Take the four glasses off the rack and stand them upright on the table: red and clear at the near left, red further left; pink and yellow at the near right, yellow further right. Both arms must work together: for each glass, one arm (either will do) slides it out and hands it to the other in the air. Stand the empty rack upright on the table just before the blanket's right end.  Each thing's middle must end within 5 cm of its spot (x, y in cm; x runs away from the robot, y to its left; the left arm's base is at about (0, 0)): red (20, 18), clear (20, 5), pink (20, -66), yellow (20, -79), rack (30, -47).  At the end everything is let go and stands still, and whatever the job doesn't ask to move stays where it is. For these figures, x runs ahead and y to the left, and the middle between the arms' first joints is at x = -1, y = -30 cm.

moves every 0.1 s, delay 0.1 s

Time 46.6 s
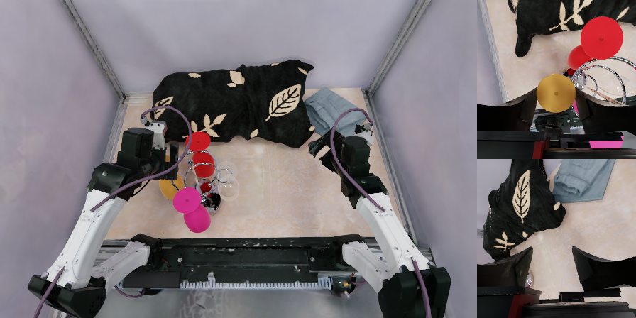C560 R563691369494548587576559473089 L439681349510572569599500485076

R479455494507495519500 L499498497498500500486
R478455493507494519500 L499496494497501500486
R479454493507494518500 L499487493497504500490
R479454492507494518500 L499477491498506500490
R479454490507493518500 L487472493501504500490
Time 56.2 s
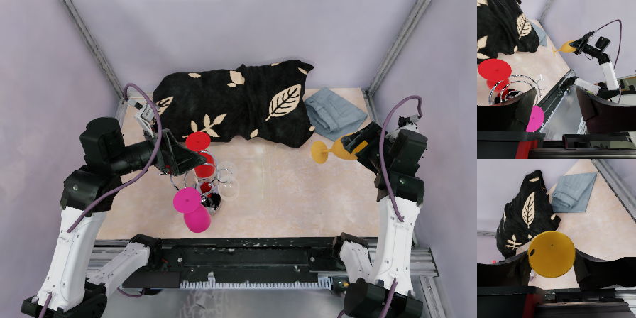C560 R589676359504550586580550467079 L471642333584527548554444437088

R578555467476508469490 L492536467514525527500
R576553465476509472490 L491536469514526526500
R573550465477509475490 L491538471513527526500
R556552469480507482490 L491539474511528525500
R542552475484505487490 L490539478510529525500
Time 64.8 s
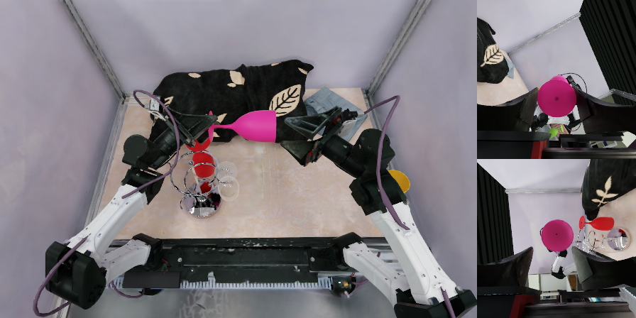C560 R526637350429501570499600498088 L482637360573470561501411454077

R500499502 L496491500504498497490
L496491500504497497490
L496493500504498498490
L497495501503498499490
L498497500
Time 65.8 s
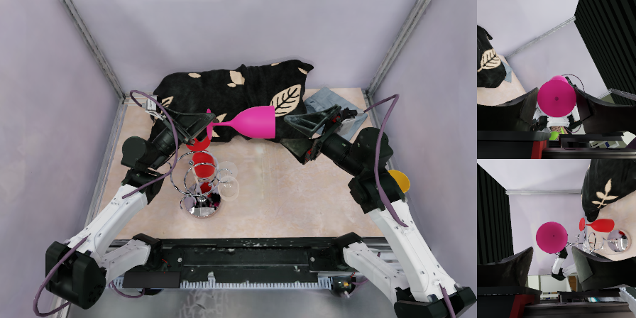C560 R526638351429501571499600498088 L481635360571465561499413451077

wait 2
R493498506501501501500
R486495513502503501500
R472495517501502501500
R463496520500502501500
R467494518501502501500
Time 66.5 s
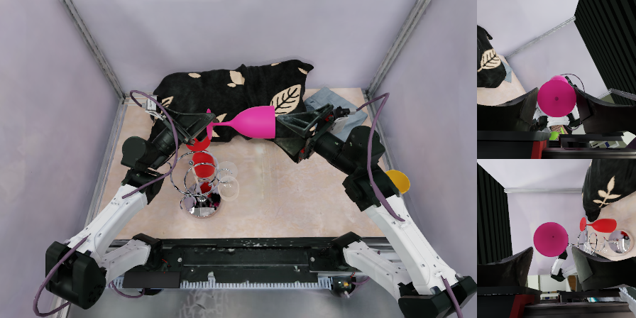C560 R518639354428502569500600497088 L481635360571466562500413451077

R474492514502502501500
R488494510501503501500 L501498498
R495491506502503501500 L501497497
R499491504502502501500 L501497497
R500491502 L500497498
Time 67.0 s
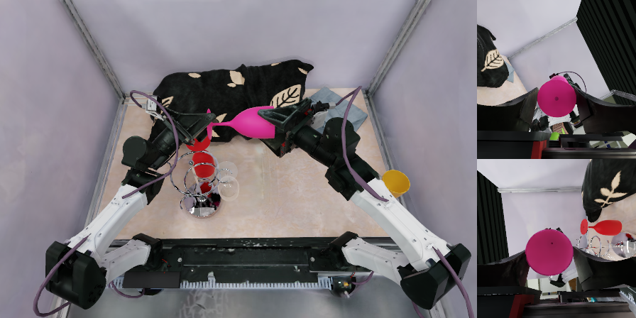C560 R511640358428503569501600496088 L481636361571467562501412452077

R501491502 L500497498
R501492501 L500497499
R501492501 L500497498
R501493501 L500497499
R500494501501501501473
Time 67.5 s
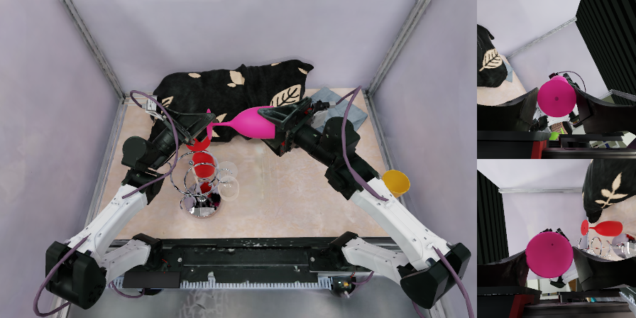C560 R511639358429502570501600497088 L481635360571466561500413451077

R500496500500500501473
R500499500500500501481
R500500500499500501482
R500500500499500501482
hold
L500500500500500500514
L500500500499500500512
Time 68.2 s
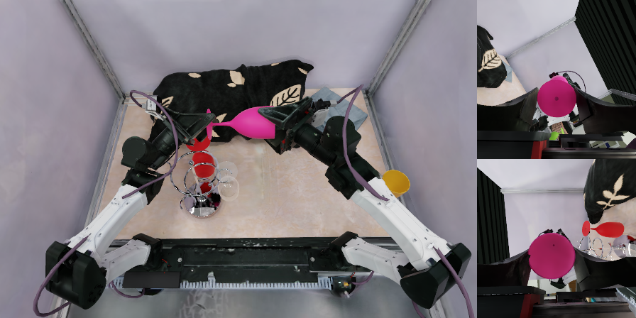C560 R511638358429502570500600498080 L481635360571465561500413451078

L500500500499500500511
hold
hold
L500502502
L500502501
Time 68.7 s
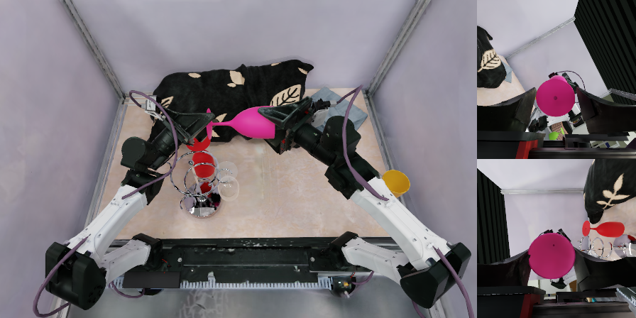C560 R511638359429502570500600497080 L481635360571465561500413451088

R504505497501499497490 L497504497498503501500
R509510495501497494490 L494506492497506501500
R523522496502499487490 L479512492492507502500
R535534496504501480490 L466518494488506502500
R546550497505504471490 L453522499482504503500
R546562494504504466490 L450527501476504504500
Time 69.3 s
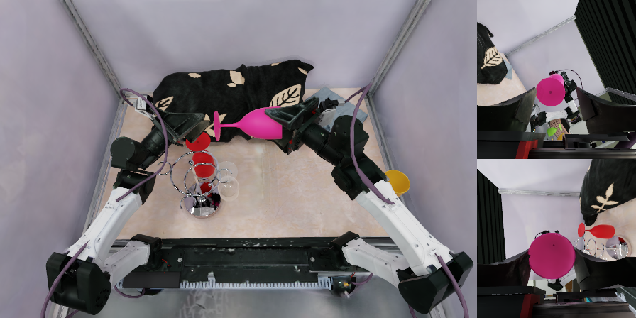C560 R520640359432506573510599502080 L470634359572468561500411454088

R545571492502502462490 L448531504470504503500
R545575491500502460490 L447528504468504501500
R548575491499502459490 L448520502470504498500
R549573489499501459490 L449517501472504496500
R552570486498500459490 L456517501475504495500
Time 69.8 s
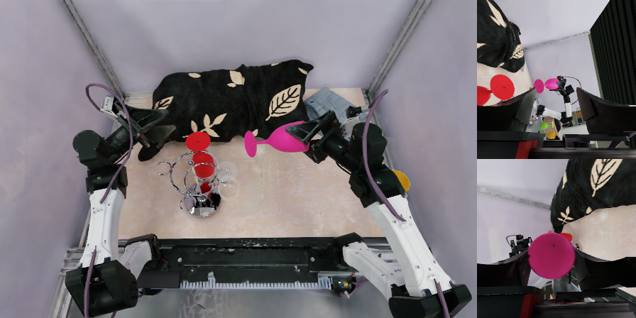C560 R538659358447528580550587502080 L447640363570490571504402481088

R554567485497500459490 L460516500479504494500
R556564483496500460490 L473513498484504494500
R557562482495500460490 L481510498489503495500
R559560481494500460490 L491507498492503496500
R559558480493499459490 L496505498495503497500
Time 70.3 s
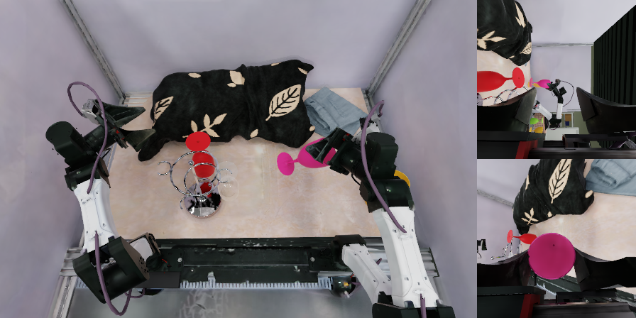C560 R559675354469548582582557498080 L435642364570499572500400498088

R560554479491499460490 L497504499496502498500
R561552478490499460490 L497504500497501498500
R560548478490500464490 L497504502497500498500
R557546478490501467490 L496504502497500498500
R544547480491500475490 L497504502
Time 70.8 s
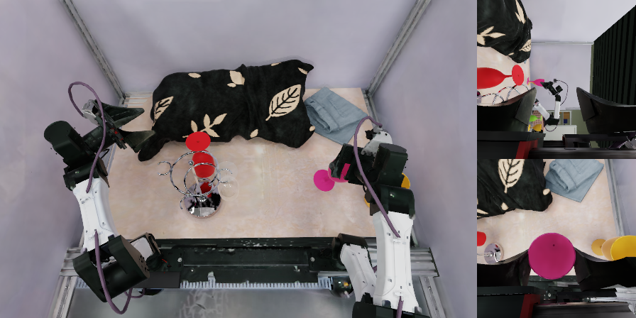C560 R582689349497561579598518490080 L435643364571499570499400499088

R530549483491499482490 L498503501
R516547487493498489490
R508540491495497493490
R504528495497498496490
R503519497498498497490
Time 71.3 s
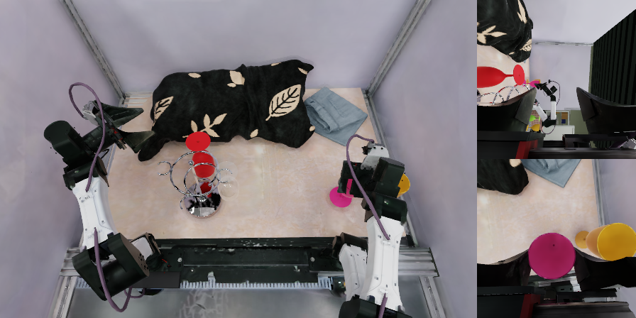C560 R588703344506567574599504489080 L434643364571500571498400501088

R503512498
R502510497
R502510496
R501511495
R501511495
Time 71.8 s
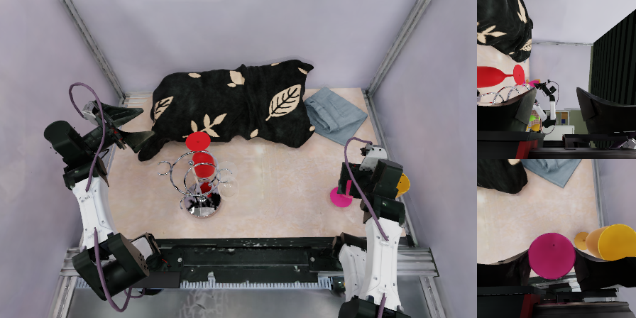C560 R589704345506566575599502490080 L434643364571500571498400501088

R501512495
R501510495
R501506497
R500502499
hold
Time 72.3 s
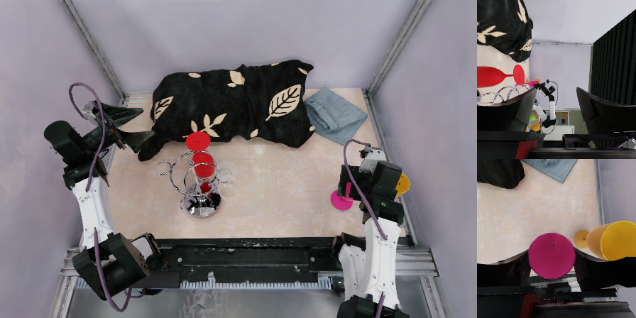C560 R589706343507568573599501490080 L434643364571500571498400501088

hold
hold
R500501499500500501514
R500501499500500501509
R499501499500500501508
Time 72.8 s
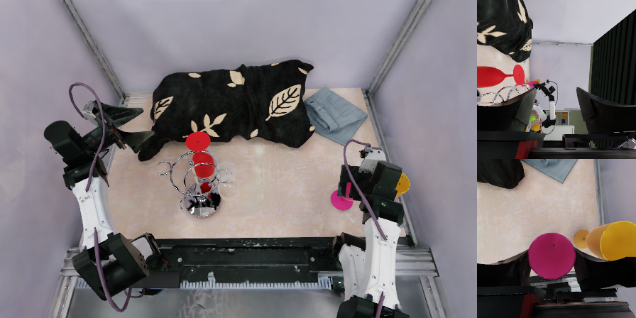C560 R590706343507568573599501489087 L434643364571500571498400501088

hold
R498500500
hold
hold
hold
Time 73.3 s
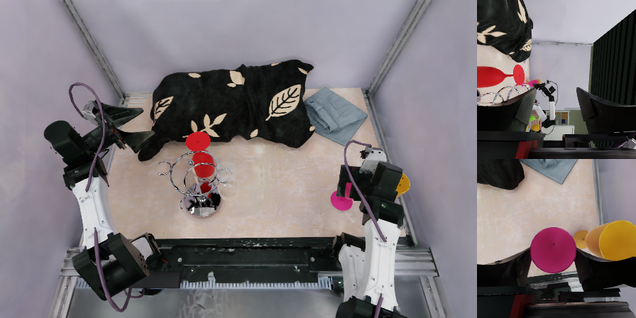C560 R589706343507567574599501490088 L434643364571500571498400501088

hold
R498498494497500501500
R496495488495500502500
R496478486495501503500
R496458486497502503500
R487443498498499504500
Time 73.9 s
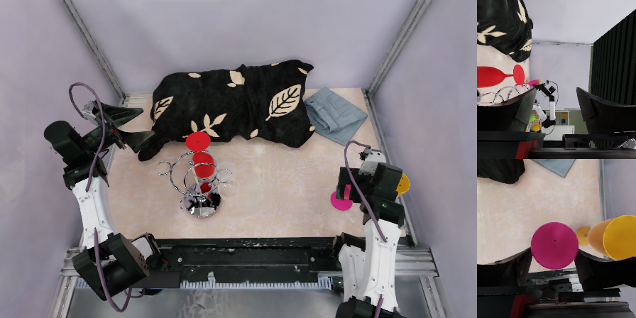C560 R588703341505570571599503490088 L434643364571500570498400501088

R475444505496496507500
R455458514488489510500
R442469520483485510500
R435474523482485506500
R433475523483486503500
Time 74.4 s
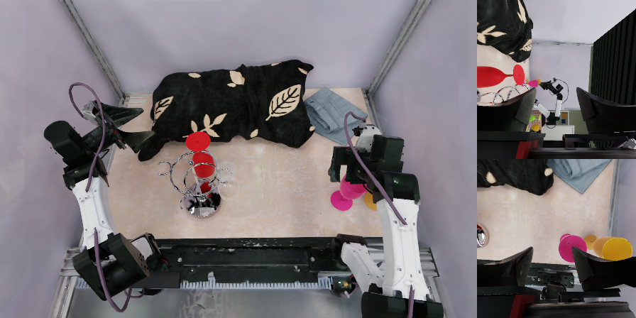C560 R571685350484575564599513510088 L434643364571500570498400501088

R432475520487488498500
R433473519490490496500
R432474517495491493500
R431477517497492492500
R430481516501494491500
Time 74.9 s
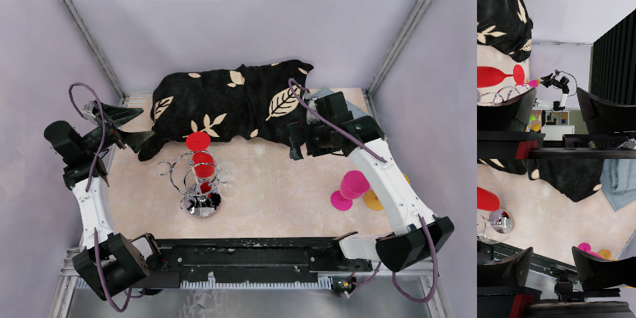C560 R539677361472584547594513532088 L434643364571500570498400501088

R430482515504495491500
R429483515507496492500
R429483515510497493500
R428484514513499495500
R427485513515501497500
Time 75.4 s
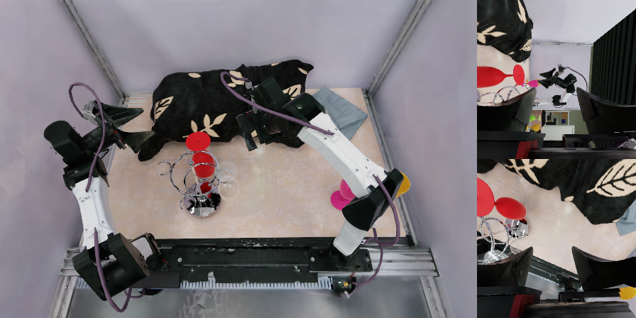C560 R506672368470582549588505546088 L434643364571500570498400501088

R427486511516503500500
R427486511518504503500
R432488510517506505500
R435487509518507508500
R444486508516507509500
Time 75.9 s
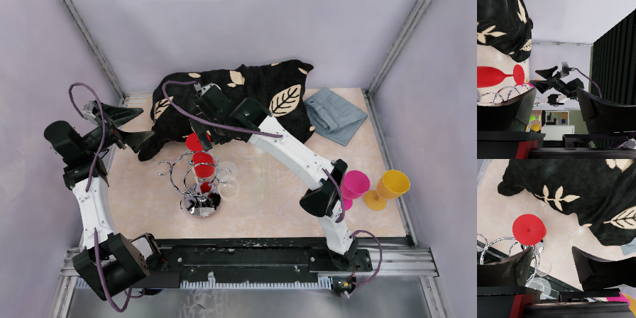C560 R475671371466572560586499550088 L434643364571500570498400501088

R453487506515507510500
R468486505512507509500
R480487505509507507500
R489485505507506506500
R495486505506506505500
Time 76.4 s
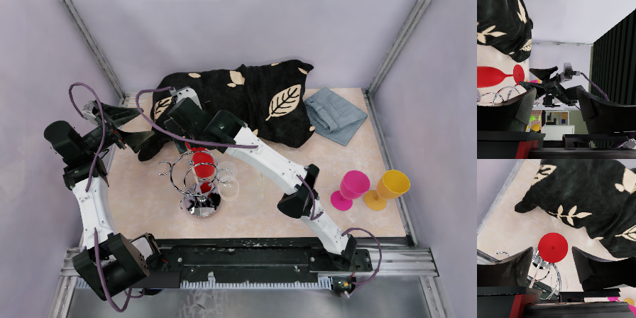C560 R461670373462562568587501548088 L434643364571500570498400501088

R501492502504505502500
R502493501503504501500
R502492500503504501500
R502486499504504502500
R502488499503503502500
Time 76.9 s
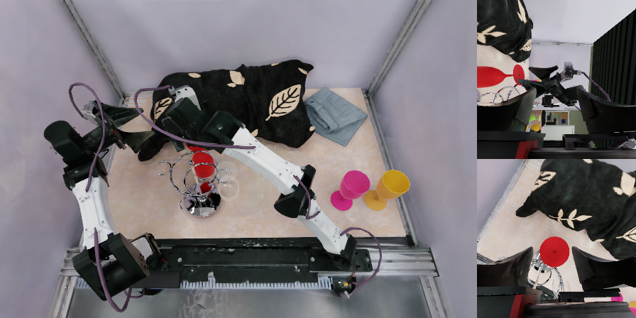C560 R460669373463560570589501546088 L434643364571500570498400501088

R502495499
R502504499
R502506500
R501505500
R499505501
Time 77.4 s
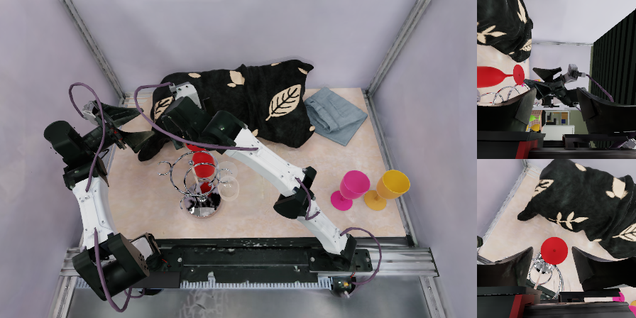C560 R461667373464559572590501545088 L434643364571500570498400501088

R499504500
R499503501
R499503500
R499503500
R499502500
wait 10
R497503503502504503500
R495507506503507506500
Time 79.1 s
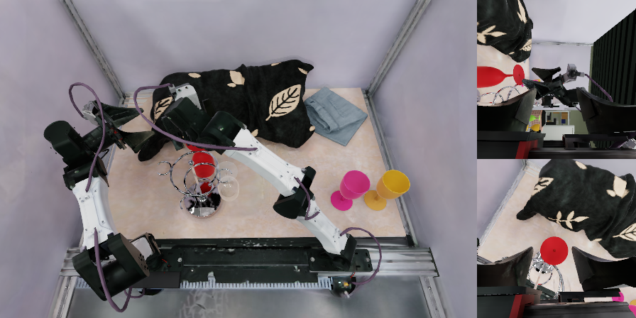C560 R460669373464560572590500545088 L434643364571500570498400501088

R500516504502508505500
R504504502504507508500
R505492499504505510500
R507489499504503507500
R507490498503502504500
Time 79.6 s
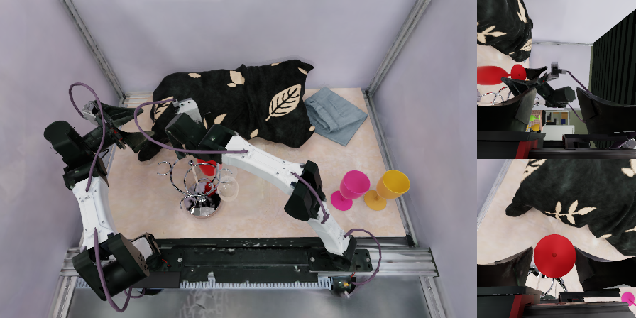C560 R460684374469561573592500539088 L434643364571500570498400501088

R508491498503501501500
R508490498 L500500501
R510489497
R510488496 L501500501
R510488496
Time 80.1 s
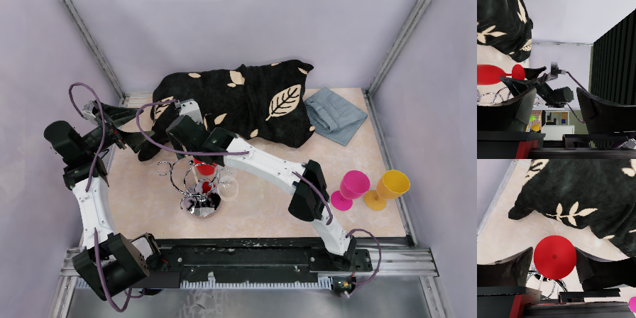C560 R460684374468559574592502539088 L434643364571500570498400501088

R510488496
R510489496
R510489496501501499474
R507491497501500499474
R503494499500500500481
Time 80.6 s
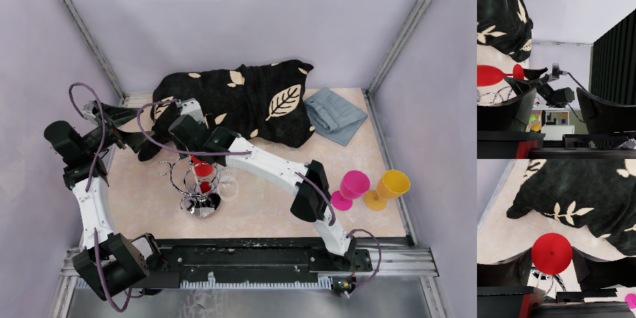C560 R462682373469560574592500538077 L434643364571500570498400501088

R499497501500500501485
R500496500500500501485 L501500500
R503494499500499500485
R505490506
R506487513499498500490
R503480528499500505490
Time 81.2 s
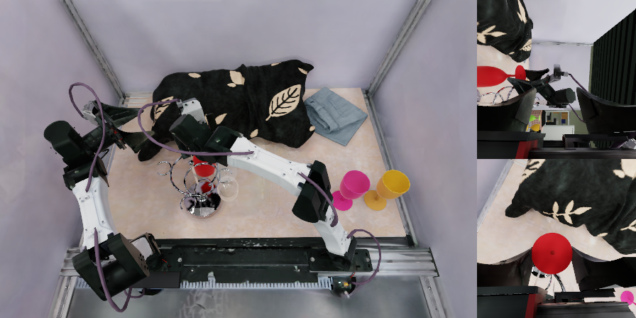C560 R464681372470560574592498539077 L434643364571500570498400501088

R496474541500501511490
R502469552499506521490
R510474554497508525490 L501500500
R521478546494509530490
R528466539494510537490 L501500500
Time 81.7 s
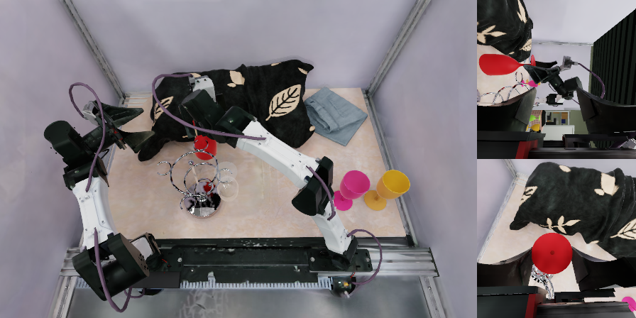C560 R471673387468557575594511532077 L434643364571500570498400501088

R533450530495511544490
R533434527498511549490
R532433521499510551490 L500500501500499500500
R531441517498509550490 L499500503500498500500
R529450511496507549490 L502500506499495500500
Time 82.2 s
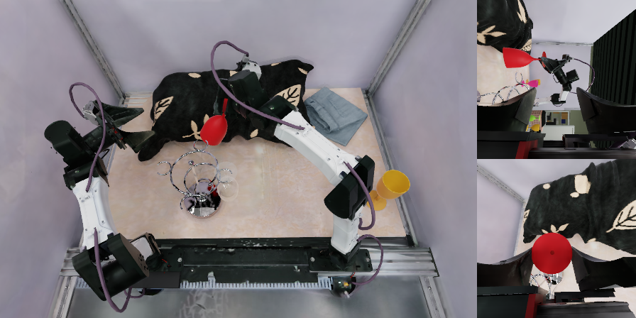C560 R491661393460547578585550513077 L435643364571499571498400501088

R527453507496506549490 L505499510499493500500
R527453500497504549490 L522496512499494500500
R528450495498503549490 L537493513500495501500
R527447489499501549490 L550490513501497501500
R527445485500500548490 L554487513501496501500
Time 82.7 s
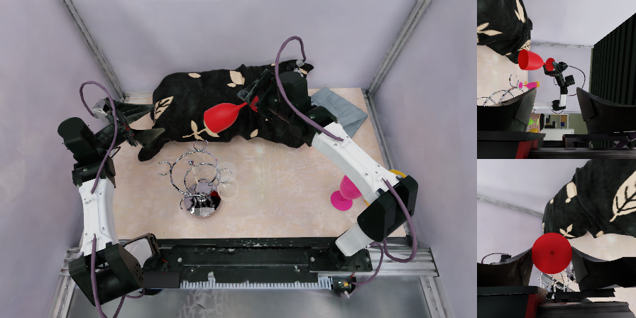C560 R508653391452533581555584498077 L447643366570500571497400503088

R524449481501499546490 L550484512501495501500
R523454478501498543490 L547482512502495502500
R518461479502496537490 L540481509503495502500
R515465481502496532490 L535483508503496502500
R509470488503496525490 L523487509502496501500
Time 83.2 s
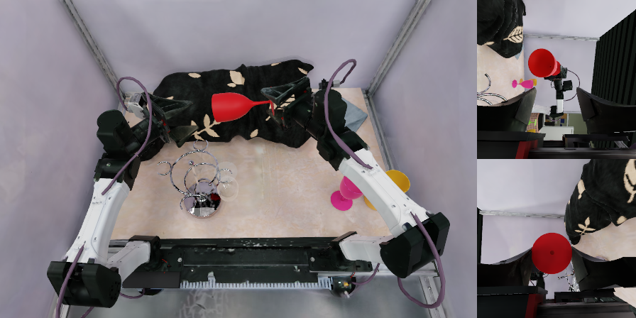C560 R519645381446514583516598494077 L469639365573501568498400503088

R505475492503496519490 L515490509501496501500
R501480498504496514490 L505492508502496501500
R499484502504496510490 L500491506503497501500
R498486504504497508490 L498490505503498501500
R498486504504497506490 L498490504503499501500
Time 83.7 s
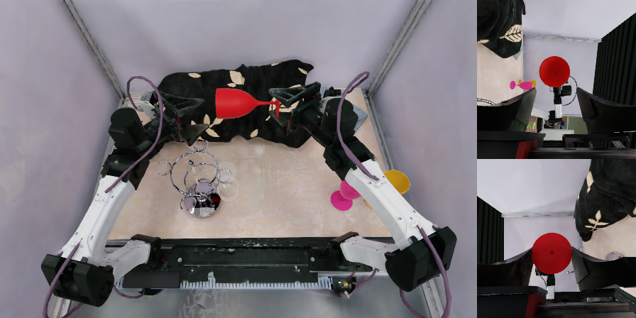C560 R520642378444508583504600494077 L473639367571503570499400505088

R498487504504497506490 L499490503503499501500
R499487504504497505490 L499490503504500501500
R499488504504498505490 L499492502503500500500
R498492504504498503490 L499495501
R497495504503499502490 L500497500
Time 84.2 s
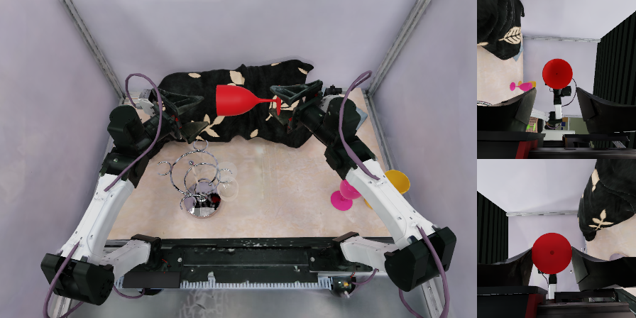C560 R520639378442503582500600497077 L473637368571502570500400503088

R498498503 L500497500
R499500502 L500497500
L500497500
L500497500
L500497500
